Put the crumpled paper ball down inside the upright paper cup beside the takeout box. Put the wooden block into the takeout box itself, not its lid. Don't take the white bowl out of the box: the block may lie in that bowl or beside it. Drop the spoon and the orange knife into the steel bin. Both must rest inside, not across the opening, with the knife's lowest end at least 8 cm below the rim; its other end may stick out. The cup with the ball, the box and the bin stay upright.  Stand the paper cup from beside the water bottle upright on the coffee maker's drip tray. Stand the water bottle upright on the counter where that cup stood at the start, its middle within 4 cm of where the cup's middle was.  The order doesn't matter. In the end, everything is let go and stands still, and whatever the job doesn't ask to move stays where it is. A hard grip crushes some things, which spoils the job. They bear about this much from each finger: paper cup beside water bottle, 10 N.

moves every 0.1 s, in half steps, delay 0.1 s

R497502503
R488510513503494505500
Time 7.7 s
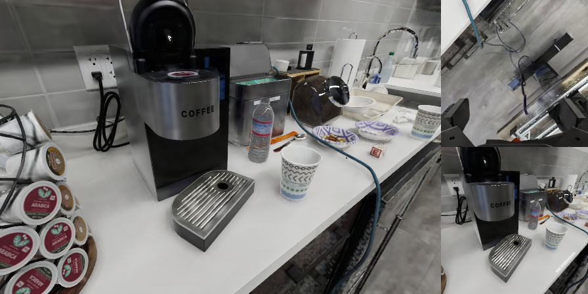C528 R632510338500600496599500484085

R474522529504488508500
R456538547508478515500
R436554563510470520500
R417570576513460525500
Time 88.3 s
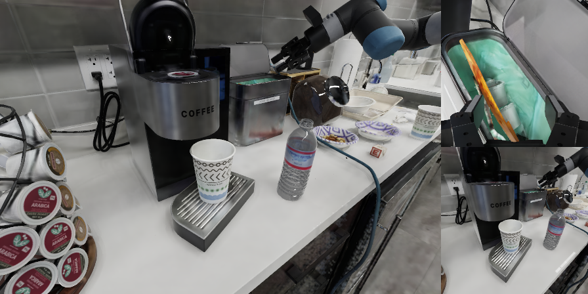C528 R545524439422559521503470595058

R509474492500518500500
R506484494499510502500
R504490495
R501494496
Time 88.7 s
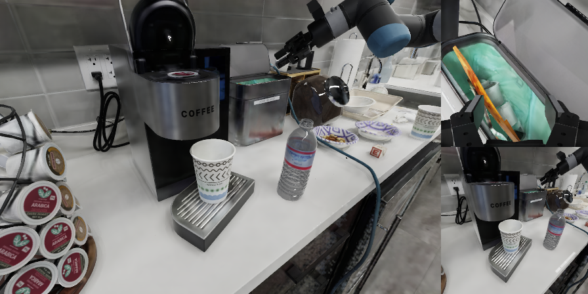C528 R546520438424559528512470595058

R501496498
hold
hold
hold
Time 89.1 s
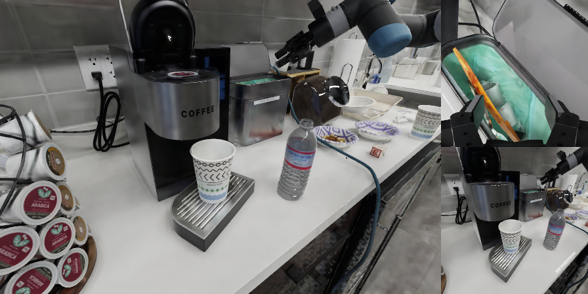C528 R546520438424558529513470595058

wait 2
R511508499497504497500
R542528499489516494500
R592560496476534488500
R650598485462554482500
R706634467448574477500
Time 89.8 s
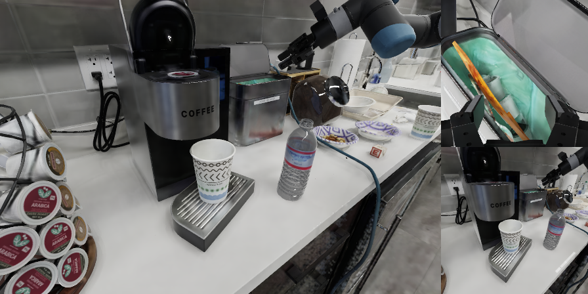C528 R551523438427561530518474595058

R676614468458562480500
R709634445452574478500
R737652416447586475500
R694624425459570478500
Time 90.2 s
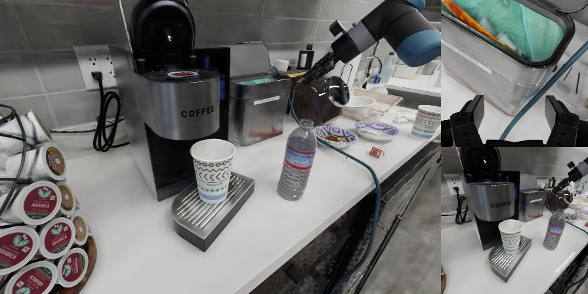C528 R573537434442573536542490590058

R720640396453580475500
R663602418466560481500
R686616389462570480500
R698624366463576478500
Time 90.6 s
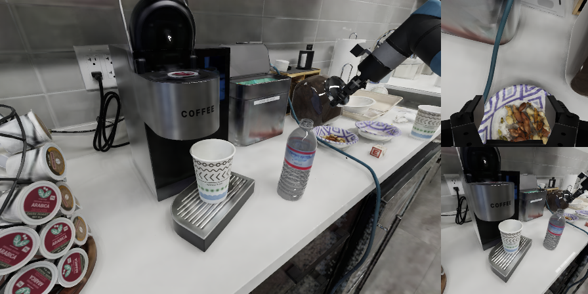C528 R598553423461584537568500574058

R660600387470560482500
R660602375471562480500
R641588379474556481500
R614572398480546483500
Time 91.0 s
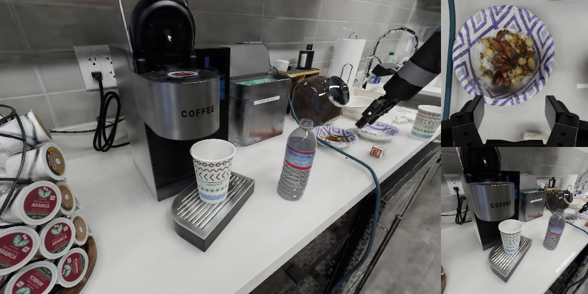C528 R618566409477592533585502552058

R583550426485532487500
R551532453492520493500
R529518476495510496500
R514510488497506497500
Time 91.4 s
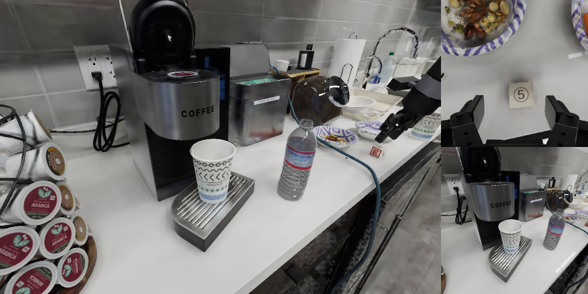C528 R629572399487595529592500539058

R508506494
R505504497
R504502499
hold
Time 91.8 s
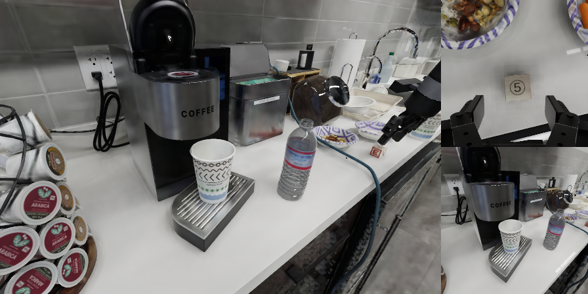C528 R630573398489595529593500537058

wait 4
R498508506502496501500
R501516511502492501500
R500524515502488501500
R499532516499486502500
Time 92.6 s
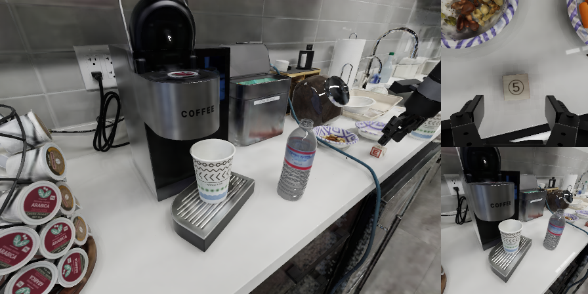C528 R631574398489595529593499538058

R497538516499484502500
R498540514499484502500
R496540513500486500500
R496540513500490500500
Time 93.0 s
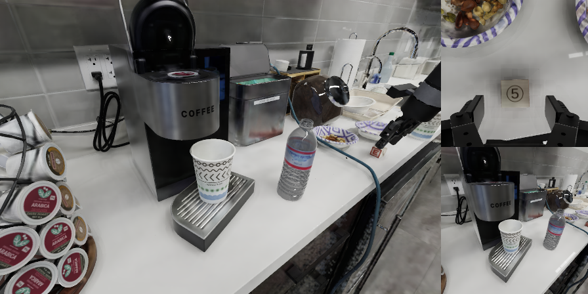C528 R631578400487595528590500544058

R496536511500494500500
R495532509
R496526507
R496520505
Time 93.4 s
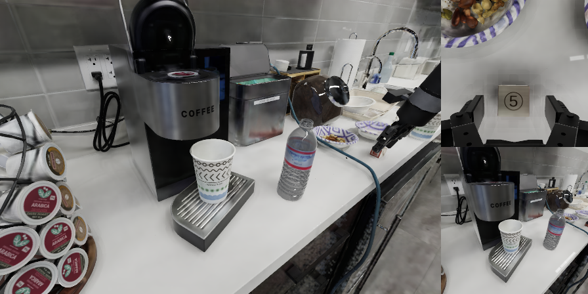C528 R630582401486595528589500546058

R497516503500498500460
R497512501500498500460
R497508501500498500460
R498506499
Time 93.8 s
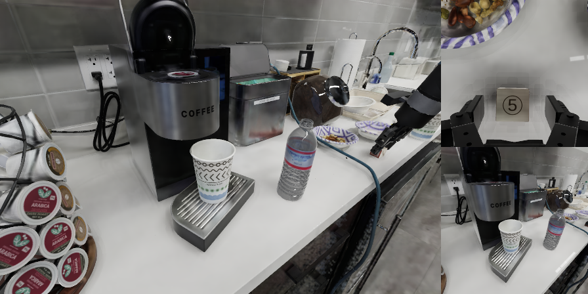C528 R630583402486595528588499547051

R498506499499500502460
R498506499499500502469
R499504497497500501472
R499504497498500499472
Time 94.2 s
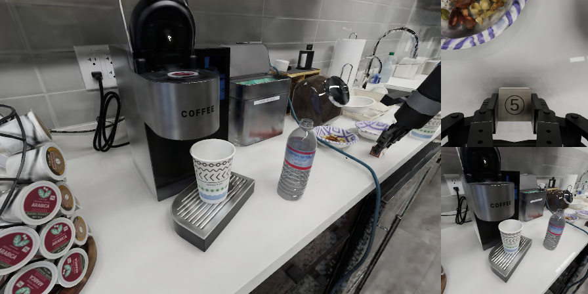C528 R630583402486595528588500547028

R501494498502508501472
R501482498504514501490
R503470499508522502490
R504460501510526503490
R507454504511528504490
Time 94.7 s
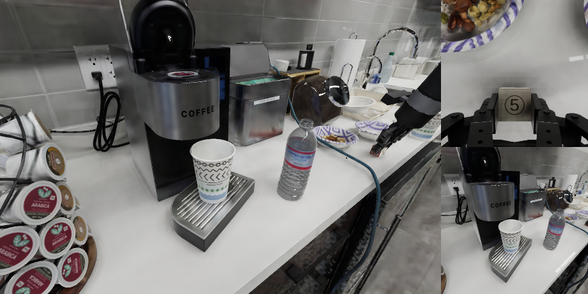C528 R630582402486595530590500543028

R509450505512530502490
R510450507514530502490
R512450508514530502490
R510460507510524501490
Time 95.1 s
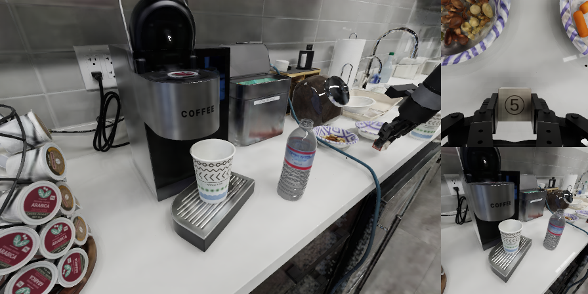C528 R631577403489593535595499532028

R507470504508516502490
R504482501504510501490
R502488501
R502492501
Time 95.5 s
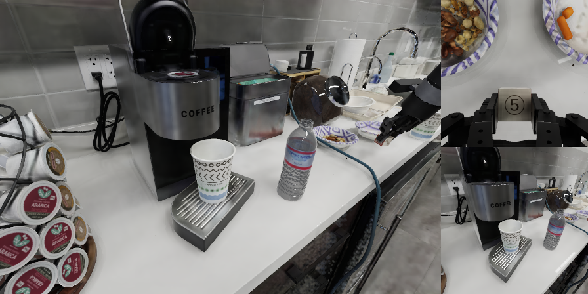C528 R632574403491592539597499524028

R502494501
R500494500
R500496500
hold
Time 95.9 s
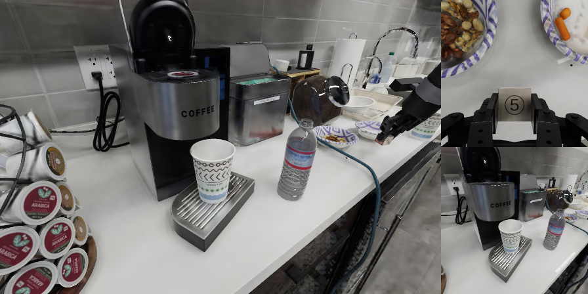C528 R632573403492591540597499523028

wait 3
R503498509
R509492538502502501490
R519480579502506501490
R532470630504512501490
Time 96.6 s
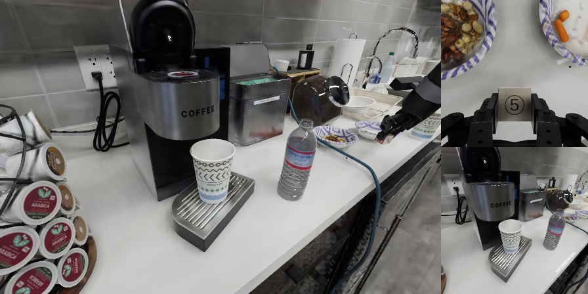C528 R632572405492591540597499523028

R547462676506518502490
R563456717506524502490
R579452746508528502490
R567464698506522502490
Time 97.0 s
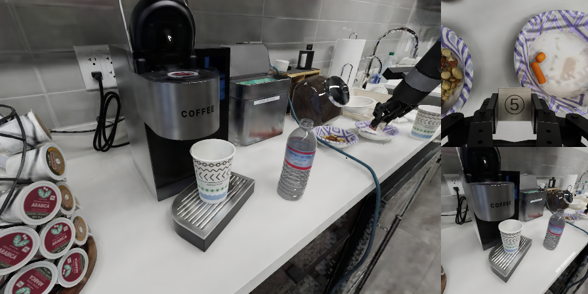C528 R637567424494590542599499517028

R579466706506524502490
R588470711506524500490
R603472724508526501490
R612474727508528501490
